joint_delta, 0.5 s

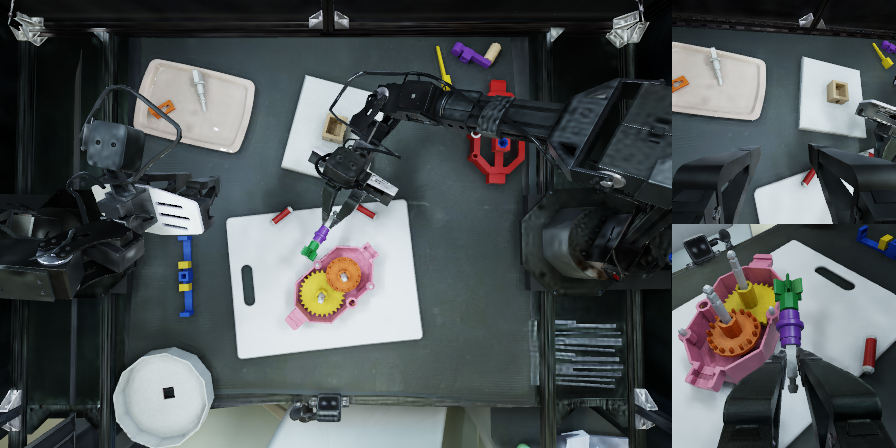R joints -31 31 10 72 76 -123, 39 -3 91, -81 44 -39, 51 85 -12, 7. L joints -7 -24 41 42 62 -109, 95 186 188, 55 -31 -78, -17 -95 26, 42. Camera 15 -8 701, 3 -1 -100, 0 -100 1

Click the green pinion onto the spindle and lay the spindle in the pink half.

R462384679485463481493 L768499445285439816501
